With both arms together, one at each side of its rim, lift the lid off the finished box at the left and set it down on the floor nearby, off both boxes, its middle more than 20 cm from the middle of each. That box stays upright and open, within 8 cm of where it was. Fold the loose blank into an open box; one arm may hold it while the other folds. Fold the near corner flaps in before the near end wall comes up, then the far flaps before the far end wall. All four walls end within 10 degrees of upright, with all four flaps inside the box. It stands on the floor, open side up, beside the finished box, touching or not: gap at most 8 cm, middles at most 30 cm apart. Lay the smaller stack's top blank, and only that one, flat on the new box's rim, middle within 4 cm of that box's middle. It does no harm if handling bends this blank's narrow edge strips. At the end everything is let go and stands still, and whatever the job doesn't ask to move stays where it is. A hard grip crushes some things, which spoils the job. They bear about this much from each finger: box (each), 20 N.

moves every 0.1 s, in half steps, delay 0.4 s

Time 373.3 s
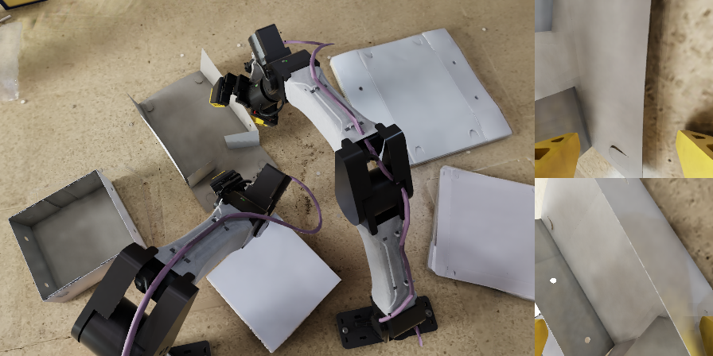C570 R482685362439579511579561494094 L479701318467579551547561436063

L495506493
L497508493
L497506493
L497506493
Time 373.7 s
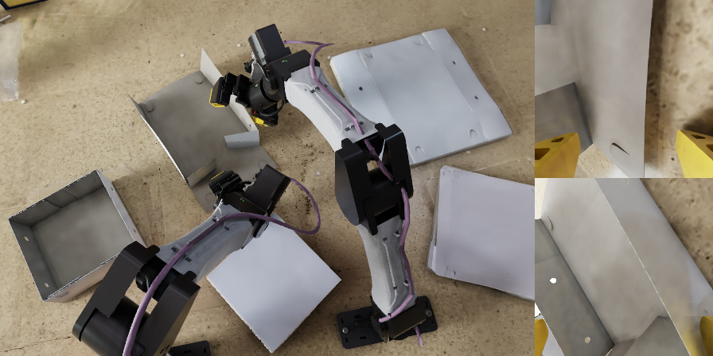C570 R482685362439579511579561494094 L479701318466579551546562436063

L497506493
L497506495
L497506495
R530492504 L495500497
R559486510 L495492497
R580474510 L486494509
R597462513 L480494520
R596444507 L476494530
R586426501 L480494537
R574408497504494503500 L491482537
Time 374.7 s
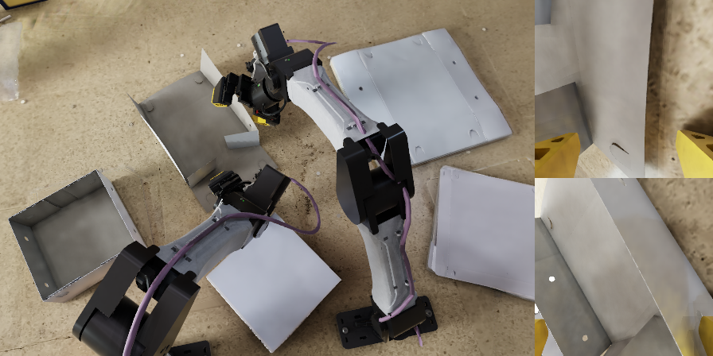C570 R486685363439579510579562494094 L478701318465579551546562436062

R571398494505494503500 L497470536503506495500
R549416488504496503500 L500450541505506495500
R529442479 L505428548507504493500
R511460474 L505414556510504492500
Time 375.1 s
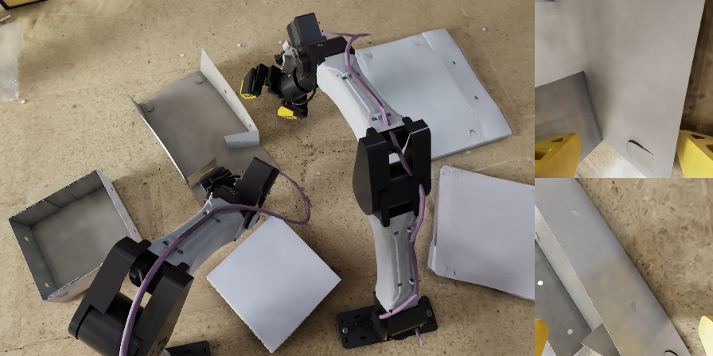C570 R502681368440579510579561492094 L472701321462579548545561435062

R502464478 L504408560514504493500
R502464482 L499428557508504489500
R501462486 L495444554503504486500
R500466488 L495464556491504476512
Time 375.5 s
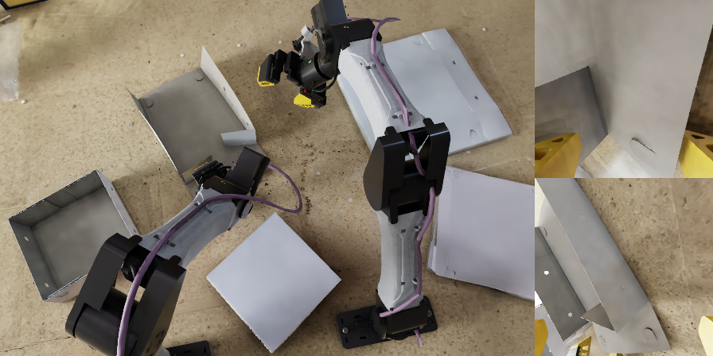C570 R508676368440579510579561492094 L469697324461580545545559433062

R500476492 L497484555480506469512
R499494494 L505496546473506464507
R501508496 L512500533467508461500
R500514498 L520500522465508460500
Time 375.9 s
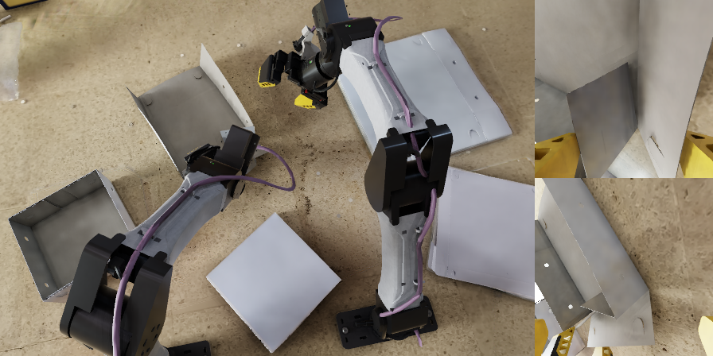C570 R508672367439579511579561493094 L465692330463583542547556432067

R500512500 L520498520466508458500
R500510502 L528492504476508469460
R500510502 L533486486488508477460
R500510502 L540478475497506485460
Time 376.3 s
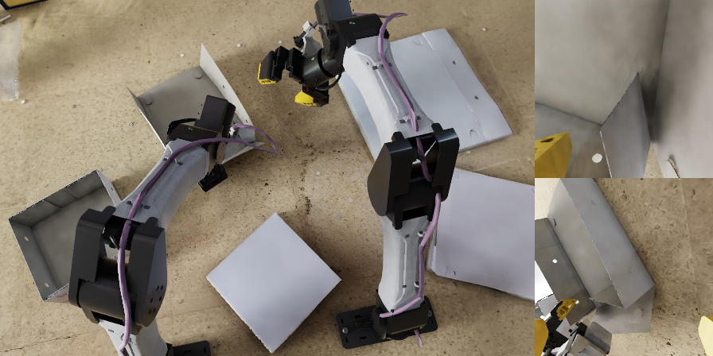C570 R508670366439578511578562494094 L461696336476594525555534424073

R500508502 L541476478503506486472
R500508502 L537472489506506489481
R500508502 L531468500510504492495
R500508502 L525466509511502494500
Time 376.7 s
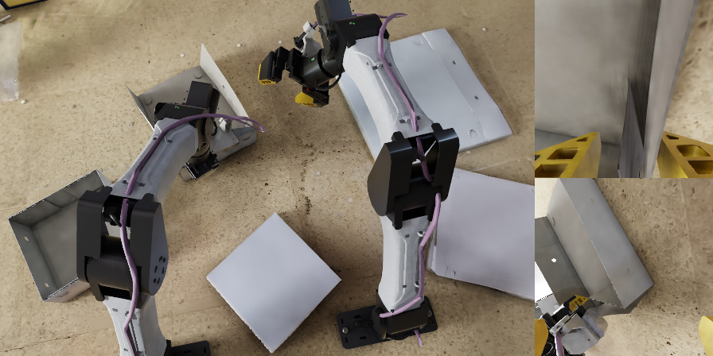C570 R508670366439578511578562494094 L461699334486598512559518421026

R500508502 L525466509511502494500
R500508502 L525466509511502494500
R500508502 L525466509511502494500
R500508502 L520468510509502494500
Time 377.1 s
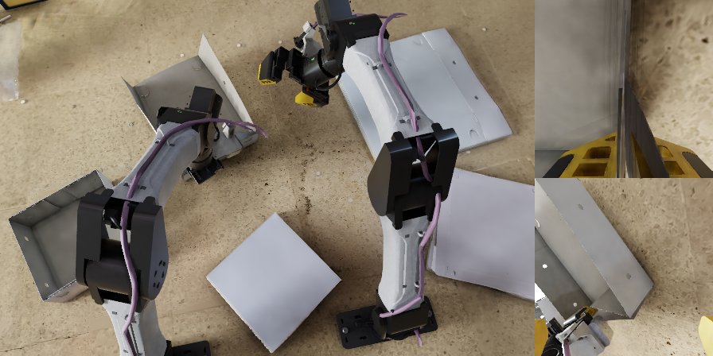C570 R508670366439578511578562494094 L463699332487599510558516420004

R500506502 L514470513509502494500
R500504500 L505476513509500496500
L502484513507500497500
L500492512
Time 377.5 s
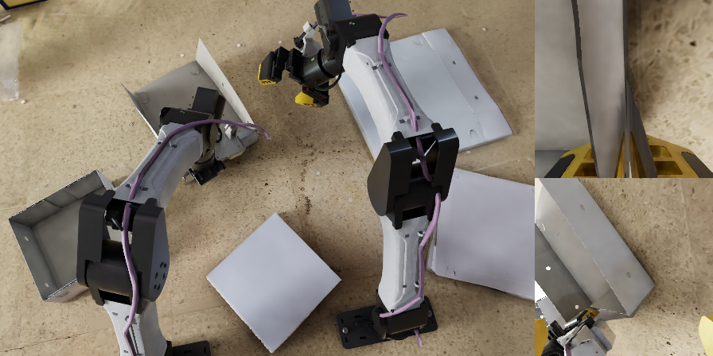C570 R508671366439578511578562494094 L465698331488599510557515419003

L500496510
L500496510
L500496510
L500498510
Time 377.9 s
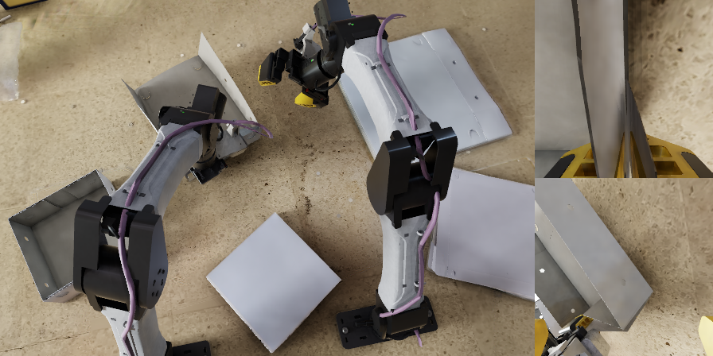C570 R508671366439579510578562494094 L466696331490599513557516419003

L501500506
hold
hold
L498504500
L498504500
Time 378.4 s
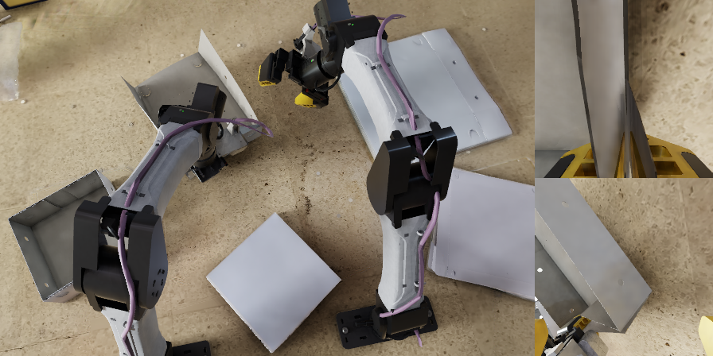C570 R508672366439579510578562494094 L466695333490598514557517420003

R500496500
hold
L500504498
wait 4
R530456492509496496486 L490484467498522502500
R561416482518490493486 L480464435498544502500
R577392440524488491492 L473452399496564501500
R586374407530486492500 L470442386498576502500
R578392367530486492500 L474452387500584502500
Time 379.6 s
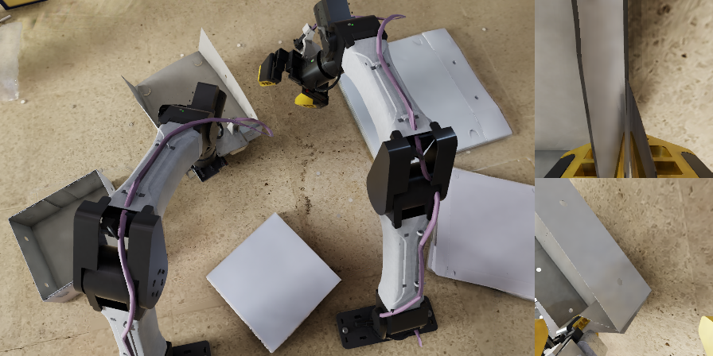C570 R508672365440579509579561494085 L466695331491599514553517417003

R562420355530484492500 L479472380495590503500
R550468353527484489500 L487492381493594505500
R544494360527484489500 L490500386491598504500
R540534382531484488500 L493504403493600505500
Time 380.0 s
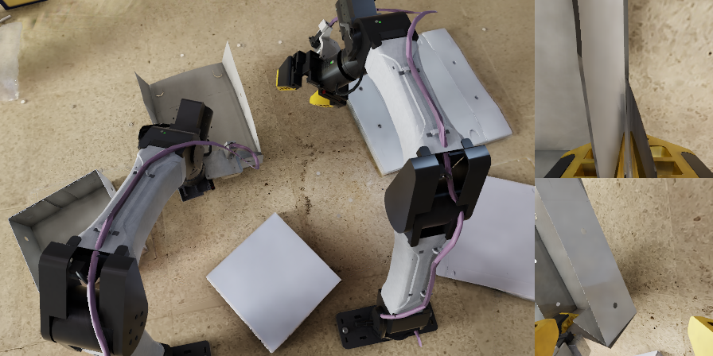C570 R519657352442580515581558503081 L462687317494598516526517405003

R532562400537484489500 L495504415493600505500
R503564456530488492500 L498506440491572504500
R474548507526492495500 L502508460491546502500
R450528545521494498500 L501512474492524500500
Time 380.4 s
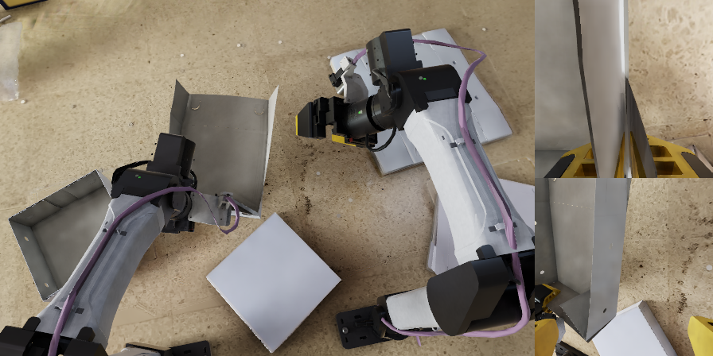C570 R526655325445581518583553515081 L460684300499599517481516403003

R443530548514500501500 L501512476492512498500
R464524536508504502500 L501512476493506496500
R482514527506506501500 L502512478493502496500
R496502522504506501500 L502508482493500496500
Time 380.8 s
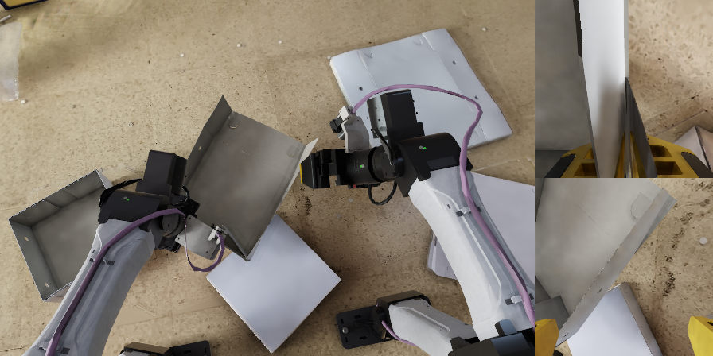C570 R524665317446581523584548526081 L459684296501599517453515413003

R499500516 L500502488
R498502510 L499500494
R498502510
R498502508
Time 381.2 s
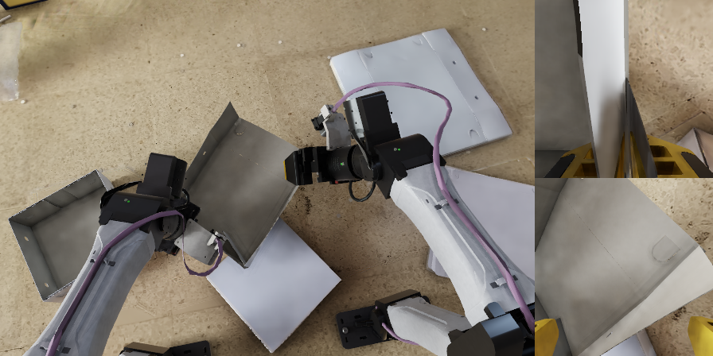C570 R520667320446580526584548527081 L459685294502599514451513414003

R499500506
R499496504
R499496504
R500496502
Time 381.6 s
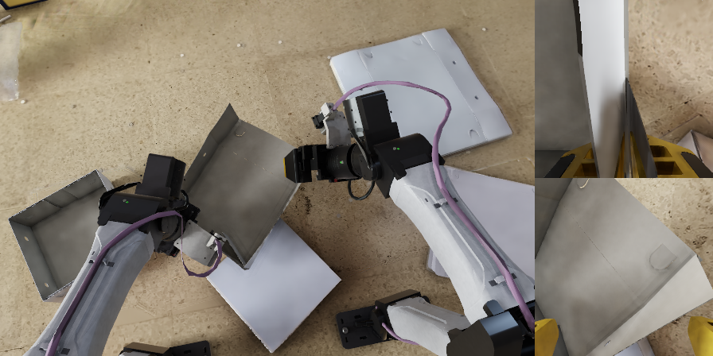C570 R520668321447581526584547526081 L459685293503599513451513414003

R500496502
R500496502
R500496502
R500496502
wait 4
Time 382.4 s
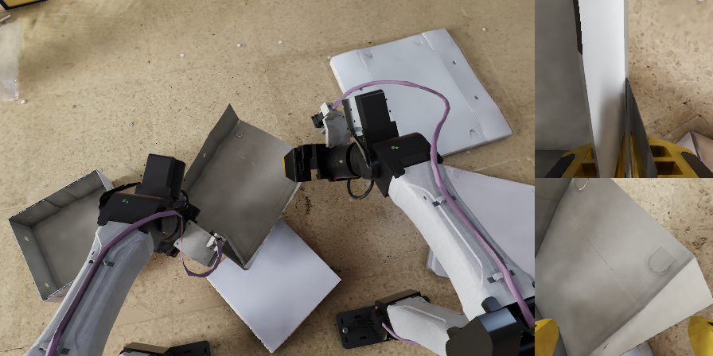C570 R520668321447580526584547526081 L459685293503599513451513414003

R478500516502500502500
R455500530504502503500
R432502533
R423502529
R423500515
R424500503504506503500
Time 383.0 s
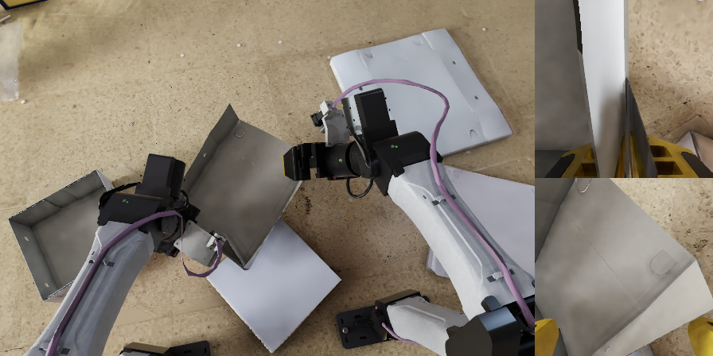C570 R517668323446580526584548526081 L459685293503599513451513414003

R427502485504506503500
R431504476502506500500
R456504485502508500500
R482508496500508500500
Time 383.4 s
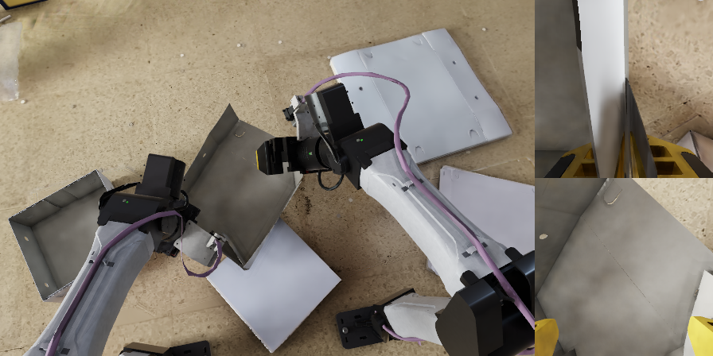C570 R504669325445580526583548528081 L459685293503599513451513414003

R463482542500508500500
R429458578500506498500
R397434606
R390428602
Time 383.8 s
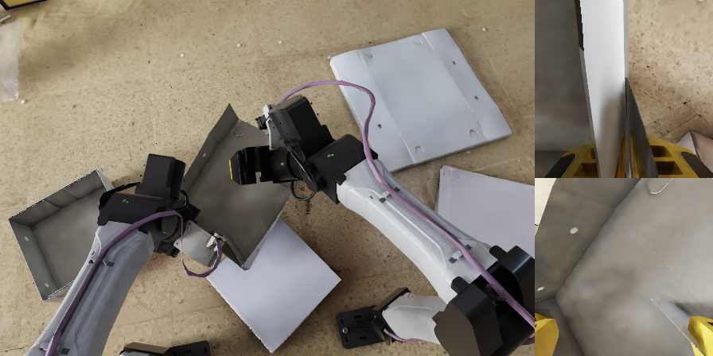C570 R494668320444579526582549529081 L459685293503599513451513414003

R394456593495502495500
R398488592491504492500
R412560580488504489500
R425616569484502487500
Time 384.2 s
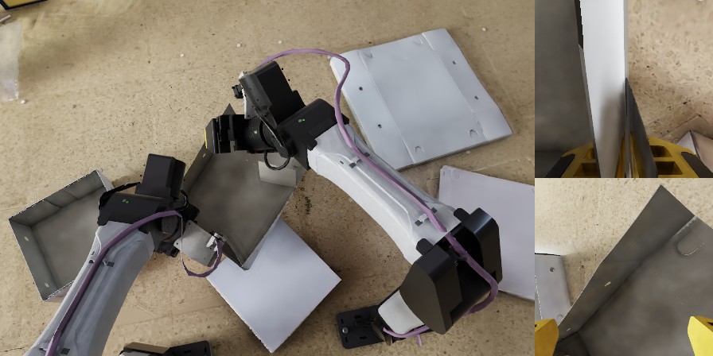C570 R478657338442576531581550530081 L459685293503599513451513414003

R468614528484502487500
R497574505488502489500
R538524493495502493500
R561494502
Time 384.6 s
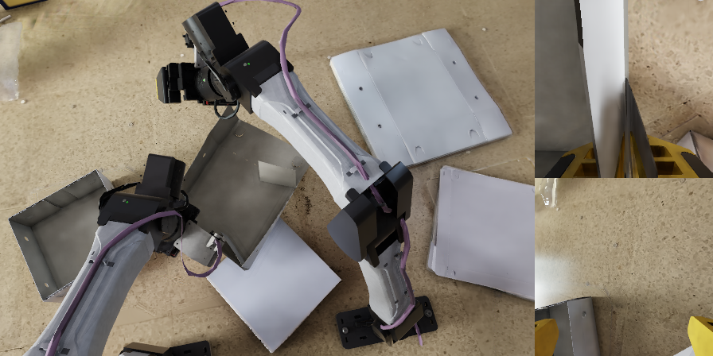C570 R460656355441575531581551530081 L459685293503599513451513414003

R578486487
R586474480507500504500
R578466467511500506500
R563468460513496509500
